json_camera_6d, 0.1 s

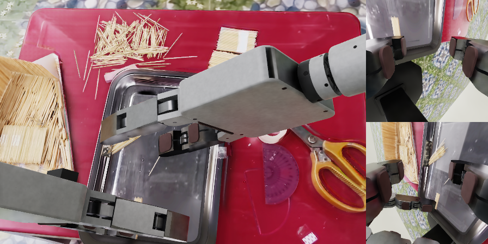R -68 28 588, -72 25 65, 69 25 68, 101. L -45 154 547, 70 34 63, 70 -15 -69, 102. Camera 611, -7 -36 -93
{"right": {"position": [-0.068, 0.028, 0.588], "rotation": [-0.011, -0.936, 0.353, 0.693, 0.247, 0.677], "gripper": 0.101}, "left": {"position": [-0.045, 0.154, 0.547], "rotation": [0.142, -0.928, 0.345, 0.704, -0.150, -0.695], "gripper": 0.102}}

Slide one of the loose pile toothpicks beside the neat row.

{"right": {"position": [-0.067, 0.039, 0.584], "rotation": [-0.010, -0.936, 0.352, 0.697, 0.246, 0.674], "gripper": 0.101}, "left": {"position": [-0.045, 0.154, 0.547], "rotation": [0.143, -0.928, 0.344, 0.704, -0.149, -0.695], "gripper": 0.102}}
